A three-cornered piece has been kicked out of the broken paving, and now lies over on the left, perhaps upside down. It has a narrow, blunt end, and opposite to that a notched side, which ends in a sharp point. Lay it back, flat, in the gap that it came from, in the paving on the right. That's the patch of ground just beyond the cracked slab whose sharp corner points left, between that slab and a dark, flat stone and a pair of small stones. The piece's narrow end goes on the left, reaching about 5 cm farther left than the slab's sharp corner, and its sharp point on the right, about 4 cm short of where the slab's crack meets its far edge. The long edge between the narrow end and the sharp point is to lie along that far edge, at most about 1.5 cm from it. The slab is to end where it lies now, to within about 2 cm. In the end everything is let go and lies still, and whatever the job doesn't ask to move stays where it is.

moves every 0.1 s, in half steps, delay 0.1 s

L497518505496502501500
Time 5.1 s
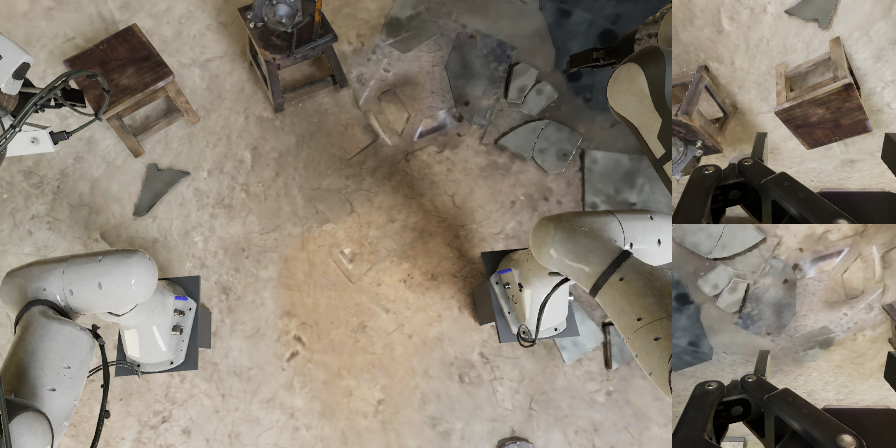C571 R621676391495588548400498492088e619632241 L357677371497588547401502490089e384630225

L492536512493504501500
L484572521487508503500
L474600532481512505500
L463634540475518507500
L457654548469522507500
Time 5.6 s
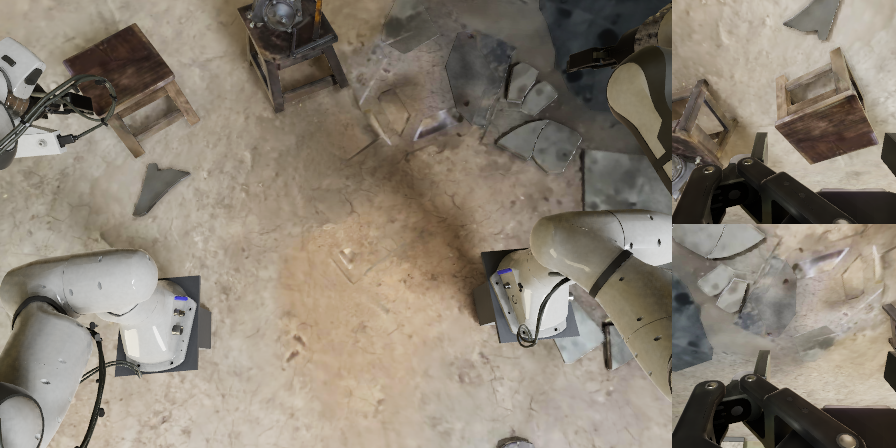C571 R621676391495588548400498492088e619632241 L355689373498592540400500494089e382623233

L454670551467524507500
L452676552464524506500
L452678549464526506500
L450676549464526506500
L444674548464526506500
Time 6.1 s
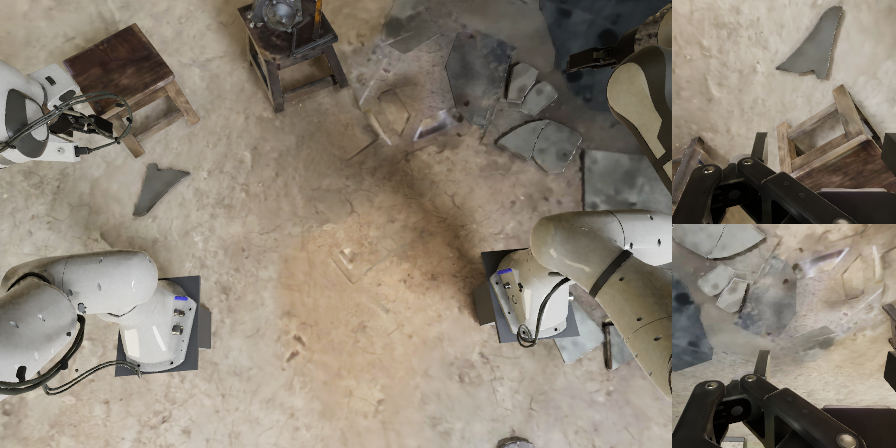C571 R621676391495588548400498492088e619632241 L348722379500598521400499508089e375609263

L440676547464526506500
L439678542465526505500
L442680540470526504500
L443684534474526506500
L440684528478526508500
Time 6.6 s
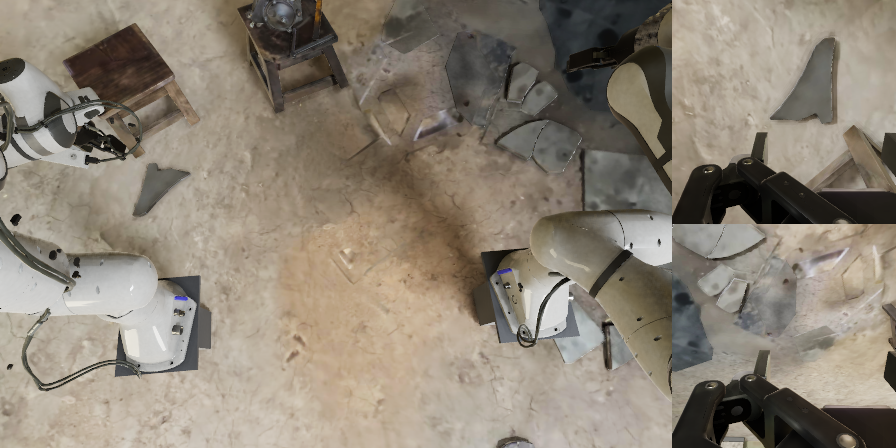C571 R621676391495588548400498492088e619632241 L338753382500600501403500523089e370608304

L442686521481526508500
L444686517482526507500
L446686510481524505500
L447688505483524504500
L453676502484518503500
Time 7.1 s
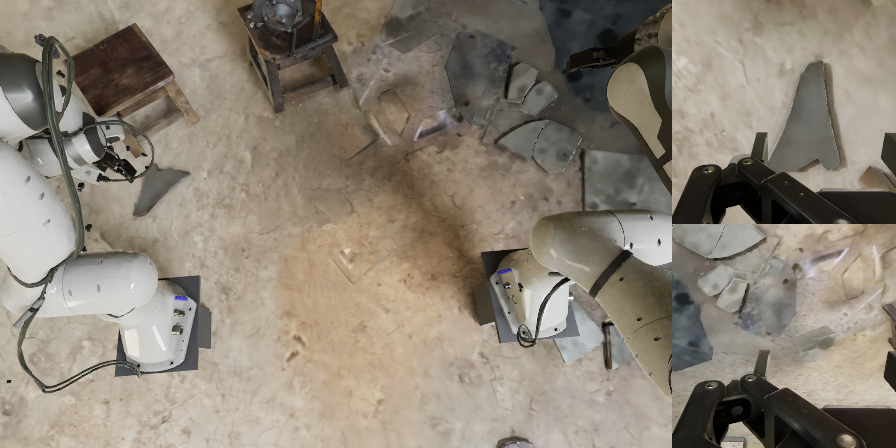C571 R621676391495588548400498492088e619632241 L329786381494599488408499538089e367625337

L458666503487514503500
L469642507490508503500
L479620512494506502500
L487590516
L493566516
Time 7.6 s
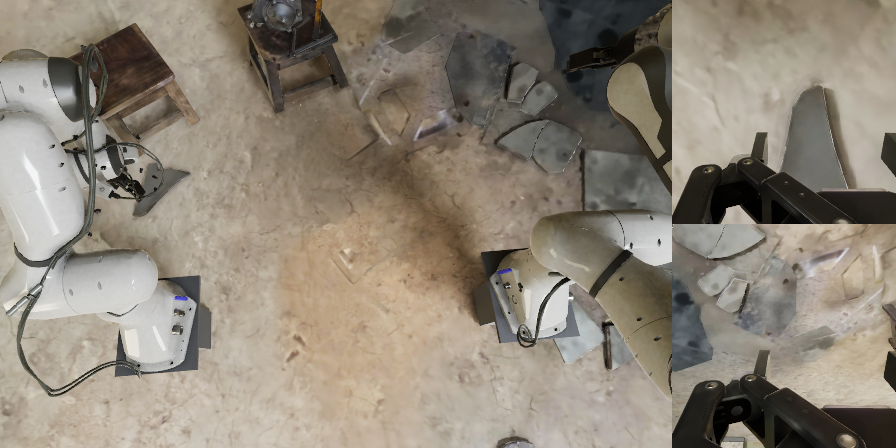C571 R621676391495588548400498492088e619632241 L324812378490598481410500544089e363645354

L495538517
L497518515
L500504516
L501498514
L500498510
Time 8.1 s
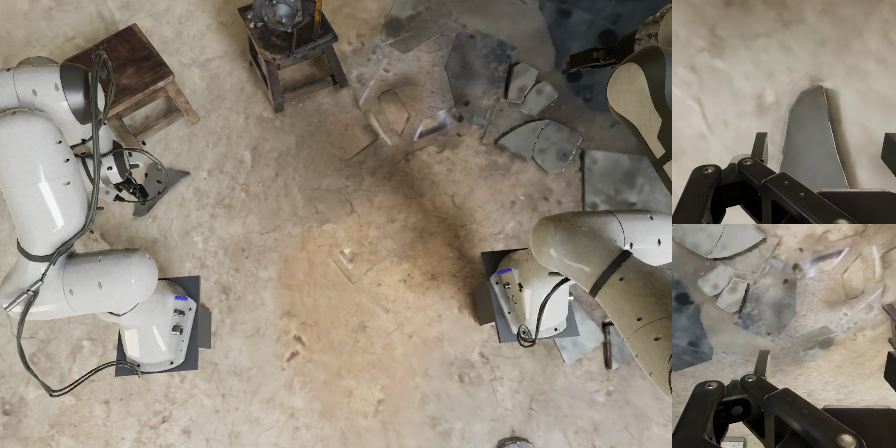C571 R621676391495588548400498492088e619632241 L323817380490598482410499544089e362652357

L501498504
hold
hold
L503498497
hold
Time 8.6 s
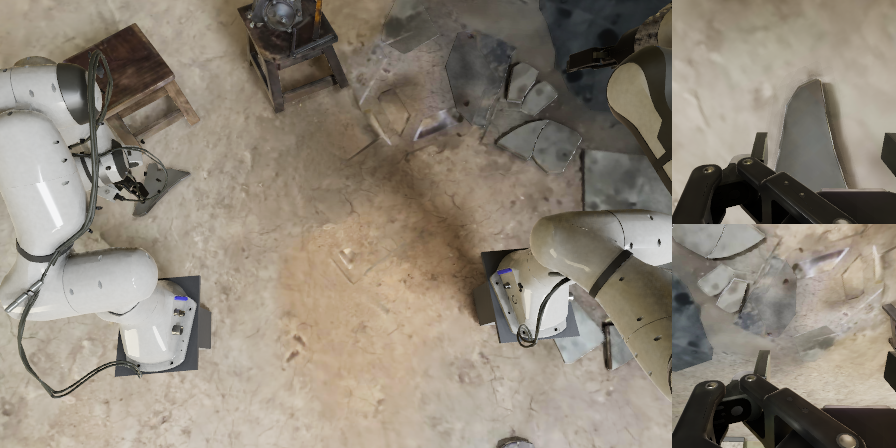C571 R621676391495588548400498492088e619632241 L323817381491598482410499543089e361652356

hold
hold
hold
hold
hold
